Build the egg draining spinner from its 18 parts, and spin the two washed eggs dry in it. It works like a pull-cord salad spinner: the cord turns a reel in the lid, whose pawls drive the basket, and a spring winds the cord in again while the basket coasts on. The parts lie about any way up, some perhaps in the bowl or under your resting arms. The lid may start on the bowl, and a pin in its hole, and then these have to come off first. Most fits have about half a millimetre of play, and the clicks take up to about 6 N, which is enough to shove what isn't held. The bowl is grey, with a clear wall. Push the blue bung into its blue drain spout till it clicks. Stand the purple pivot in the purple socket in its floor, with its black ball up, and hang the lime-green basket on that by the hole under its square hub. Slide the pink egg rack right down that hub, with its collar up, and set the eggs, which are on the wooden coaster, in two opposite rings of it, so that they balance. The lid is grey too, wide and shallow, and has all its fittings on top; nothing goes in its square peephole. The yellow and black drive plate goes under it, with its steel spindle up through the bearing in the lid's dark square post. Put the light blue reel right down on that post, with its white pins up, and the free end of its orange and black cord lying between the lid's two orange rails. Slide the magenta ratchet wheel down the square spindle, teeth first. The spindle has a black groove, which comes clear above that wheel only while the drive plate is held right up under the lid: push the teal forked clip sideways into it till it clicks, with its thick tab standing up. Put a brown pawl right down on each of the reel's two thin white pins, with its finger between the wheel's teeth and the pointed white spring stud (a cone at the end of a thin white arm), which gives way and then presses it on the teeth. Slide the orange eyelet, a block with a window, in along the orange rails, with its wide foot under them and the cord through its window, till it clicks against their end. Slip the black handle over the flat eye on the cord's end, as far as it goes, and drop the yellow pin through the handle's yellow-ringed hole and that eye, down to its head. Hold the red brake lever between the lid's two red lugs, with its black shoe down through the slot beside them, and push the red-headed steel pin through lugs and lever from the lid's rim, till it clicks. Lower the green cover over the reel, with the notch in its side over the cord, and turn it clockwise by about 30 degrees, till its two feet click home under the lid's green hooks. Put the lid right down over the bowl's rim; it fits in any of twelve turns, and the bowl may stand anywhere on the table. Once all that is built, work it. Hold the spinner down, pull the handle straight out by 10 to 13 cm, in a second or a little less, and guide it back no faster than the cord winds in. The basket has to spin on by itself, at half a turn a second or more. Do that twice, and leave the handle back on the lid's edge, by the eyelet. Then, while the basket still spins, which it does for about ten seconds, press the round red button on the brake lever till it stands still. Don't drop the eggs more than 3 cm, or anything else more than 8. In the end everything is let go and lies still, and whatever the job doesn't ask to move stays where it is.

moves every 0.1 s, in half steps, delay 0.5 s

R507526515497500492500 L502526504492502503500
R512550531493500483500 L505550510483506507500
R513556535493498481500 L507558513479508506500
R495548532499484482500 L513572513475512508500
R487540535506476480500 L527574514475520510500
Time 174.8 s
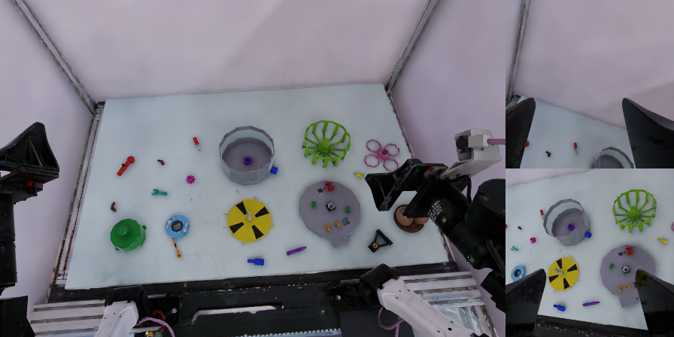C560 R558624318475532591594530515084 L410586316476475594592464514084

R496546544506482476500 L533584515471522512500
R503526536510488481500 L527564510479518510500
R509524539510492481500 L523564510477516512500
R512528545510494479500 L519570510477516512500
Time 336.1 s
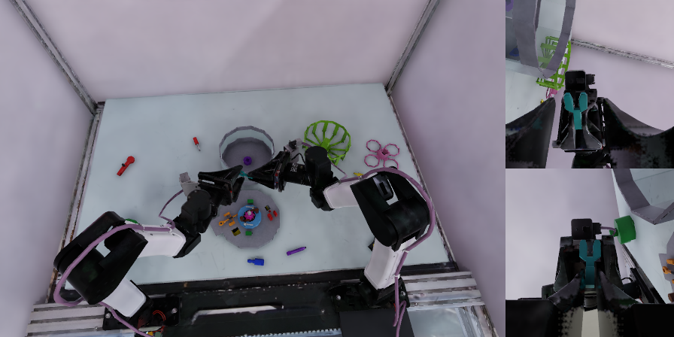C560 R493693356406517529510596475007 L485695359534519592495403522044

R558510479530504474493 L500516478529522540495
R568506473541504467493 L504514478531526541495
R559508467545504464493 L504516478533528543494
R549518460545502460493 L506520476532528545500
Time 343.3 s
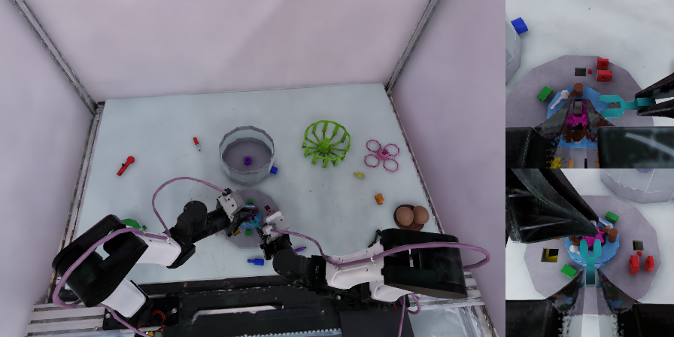C560 R499710322449526582585501552007 L494711336583525550551501414008

L500482500
L500486500
L502490500
L502494500
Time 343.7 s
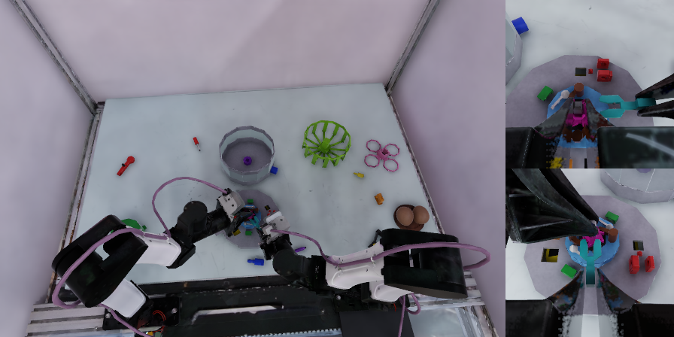C560 R499710322449526582585501552007 L493711336583526550552501414008

L502494502
L502494502
L502494502
L502494502
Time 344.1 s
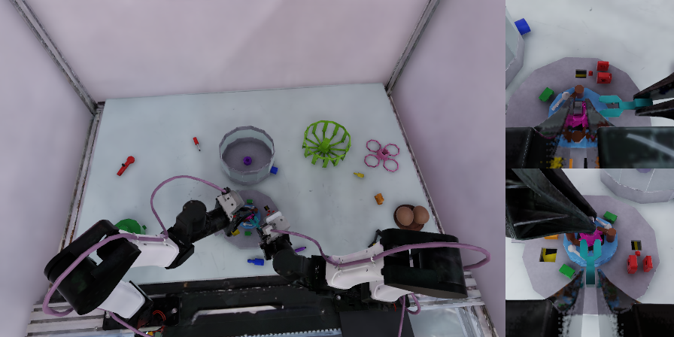C560 R499710322449526582585501552007 L493709336582526551552501415008

L502494502
L502494502
L502496502
L502496502
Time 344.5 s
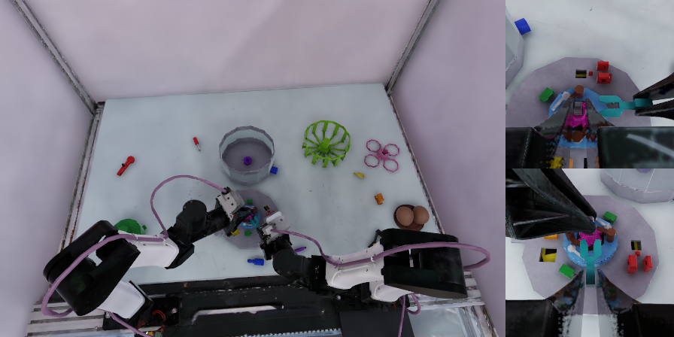C560 R499710322450526582585501552007 L493709336582526551552501415008

L502496502
L502496502
L502496502
L502496500
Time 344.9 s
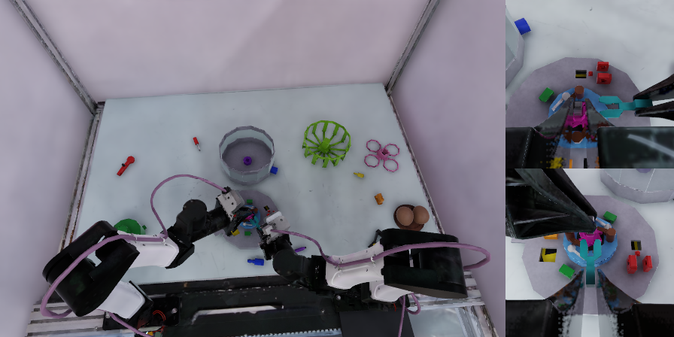C560 R499710322450526582585501552007 L493709336582526551552500415008

L502496502
L502496502
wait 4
R498502506
R497504512
R497504514
R493506517502502502493
R489506517
R486506519
R484500521504498504493
R482496521505498506493
R480498518504498506493
R481500514504496504493
R483500513502496504493
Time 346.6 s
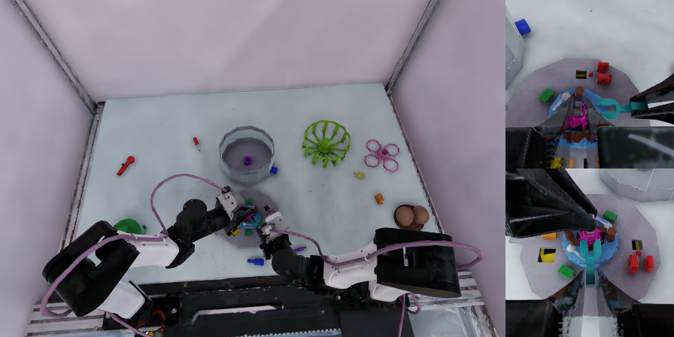C560 R499712323450526583586500551007 L493709336582526551552500415008

R483500511502496504493
R485502509
R485500509
R487498509
